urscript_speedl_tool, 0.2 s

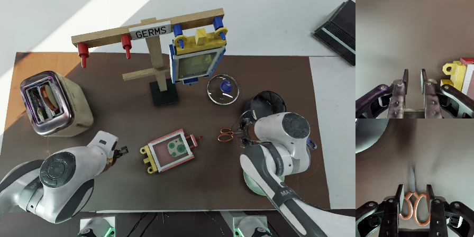R 318 722 36, 1 100 1, 7 0 -100, 36. L -243 669 -58, 0 100 0, 92 0 38, 24. Camera 763, 2 99 15, 100 -2 0

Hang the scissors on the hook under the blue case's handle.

speedl(in_tool([-0.001, -0.001, 0.028, 0.00, 0.00, 0.00]), a=5) # right
rq_move(152) # right
speedl(in_tool([0.000, 0.000, 0.000, 0.00, 0.00, 0.00]), a=5) # left
rq_move(187) # left
